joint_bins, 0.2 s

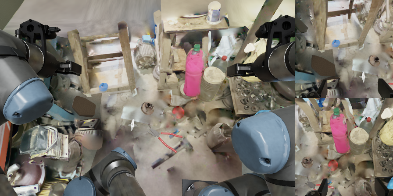R joints -72 -53 -112 -77 81 14, 372 -292 681, 50 1 -87, 3 -100 1, 76. L joints -46 -53 -111 -85 72 39, 370 289 667, 46 1 -89, 3 -100 0, 79. Camera 42 -27 1102, 48 7 -87, 6 -100 -4

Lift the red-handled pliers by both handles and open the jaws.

123 127 107 146 141 104 102 104 126 111 141 141 96 114
